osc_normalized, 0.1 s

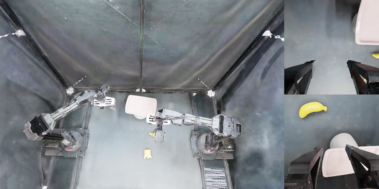R 111 -88 192, 9 19 -98, 2 98 19, 41. L 192 210 205, -1 -23 -97, -6 -97 23, 62. Camera -217 0 1250, 45 -1 -89, 2 -100 2

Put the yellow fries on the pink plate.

[-0.156, 0.032, -0.016, -0.011, -0.020, 0.046, -0.49, -0.004, 0.009, 0.003, 0.002, 0.001, 0.003, -0.99]
